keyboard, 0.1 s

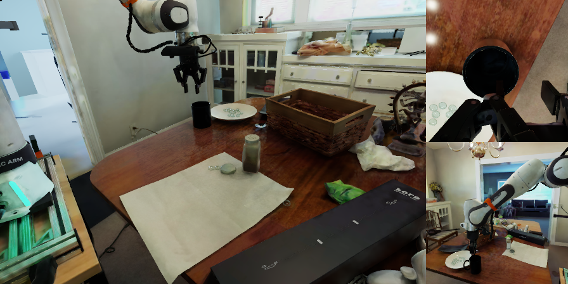R -101 231 919, -1 100 0, -93 -1 36, 48. Camera 382, -3 46 89, 100 6 0

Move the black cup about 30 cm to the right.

-
